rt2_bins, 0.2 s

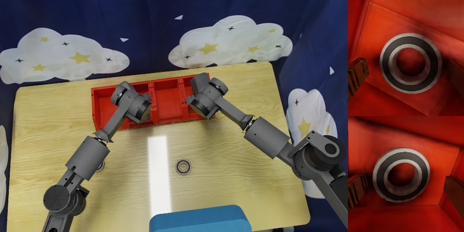R 564 -107 32, 29 9 -95, 93 20 30, 68. L 564 113 28, 26 -12 -96, -89 -41 -19, 68. Camera 145 35 1051, 33 -4 -94, -12 -99 0

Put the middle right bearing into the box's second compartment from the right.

0 125 129 136 128 128 128 0 126 129 131 128 128 128 0
